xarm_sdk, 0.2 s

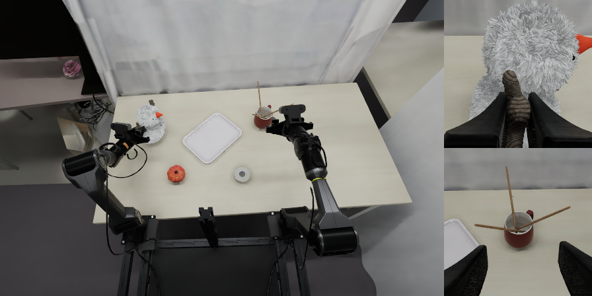R 323 -281 306, 84 5 -55, 6 -100 0, 63. L 425 321 128, 87 -30 -39, -26 -95 15, 17. Camera -187 -41 1041, 48 -1 -88, -4 -100 -1
right.set_servo_cartesian([323.4, -280.6, 306.4, -179.6, -56.9, 2.8])
right.set_gripper_position(535)
left.set_servo_cartesian([424.6, 320.6, 128.3, 159.5, -65.4, 3.4])
left.set_gripper_position(145)

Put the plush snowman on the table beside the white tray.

right.set_gripper_position(530)
left.set_servo_cartesian([425.3, 323.5, 124.2, 158.3, -66.9, 4.6])
left.set_gripper_position(0)
